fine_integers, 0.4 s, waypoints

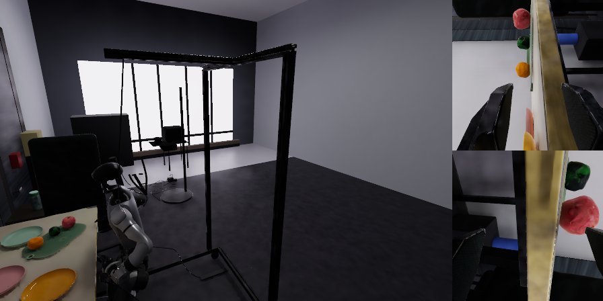R 145 -304 -15, 97 10 -23, 23 1 97, 82. L 107 79 8, 44 -90 0, 0 0 -100, 40. Camera -40 1221 850, -42 -87 -26, -90 44 0
14469,-30422,-1537,13315,14559,11717,8180,10658,7853,784,-4504,19650,-19699,3985

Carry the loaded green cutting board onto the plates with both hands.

15825,-30495,-1731,13396,14569,11666,8180,10333,7697,650,-4607,19712,-19769,3892
